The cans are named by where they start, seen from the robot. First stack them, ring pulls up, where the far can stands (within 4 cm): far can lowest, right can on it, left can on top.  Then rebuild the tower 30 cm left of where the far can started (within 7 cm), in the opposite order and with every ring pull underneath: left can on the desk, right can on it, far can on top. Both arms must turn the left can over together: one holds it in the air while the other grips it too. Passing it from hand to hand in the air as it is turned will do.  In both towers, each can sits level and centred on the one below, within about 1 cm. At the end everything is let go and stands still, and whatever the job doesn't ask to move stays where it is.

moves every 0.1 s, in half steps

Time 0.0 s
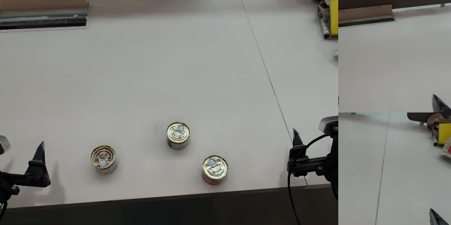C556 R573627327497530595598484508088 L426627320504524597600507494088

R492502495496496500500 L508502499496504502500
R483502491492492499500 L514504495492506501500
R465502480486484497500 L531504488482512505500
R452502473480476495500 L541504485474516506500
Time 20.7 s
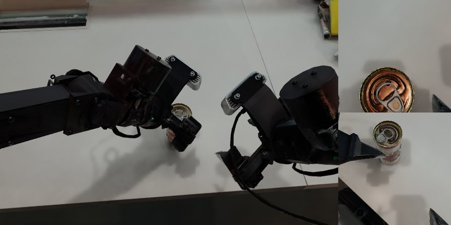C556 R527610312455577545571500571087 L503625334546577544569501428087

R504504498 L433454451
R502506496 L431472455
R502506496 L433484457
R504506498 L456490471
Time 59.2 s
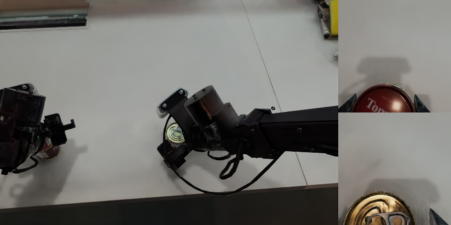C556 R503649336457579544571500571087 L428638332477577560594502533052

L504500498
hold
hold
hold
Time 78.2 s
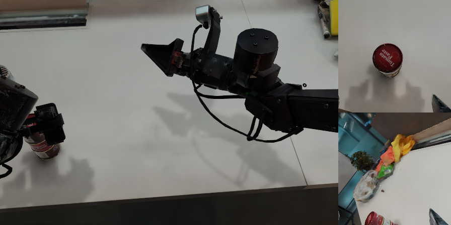C556 R491598353412507547537573558087 L435609315479577561595500532087

L498504496
L496504496
L496502494
L496504494
L496504494
L496504496
L498504496
L498504496
L498504496
L496502494
L498502494
L498502496
L498502496
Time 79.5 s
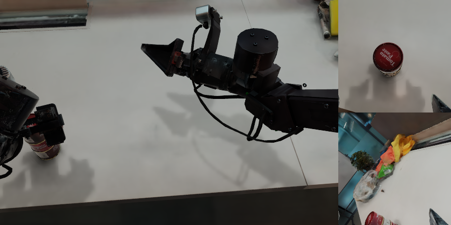C556 R491598353412507547537573558087 L435609315479577560595501532087

L498502496
L498502498
L496502498
L496502498
L498502496
L500502496
L498502496
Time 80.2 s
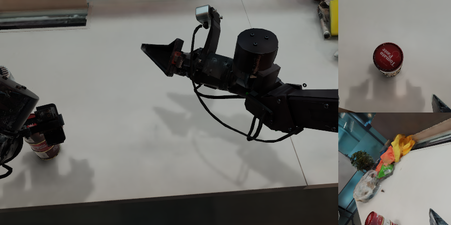C556 R491598353412507547537573558087 L435609315479577560595501532087

L498502498
L498502498
L498502498
L498502496
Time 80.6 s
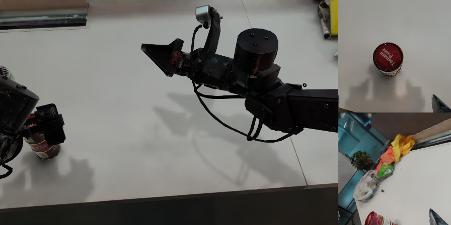C556 R491598353412507547537573558087 L435609315479577560595501532087

done
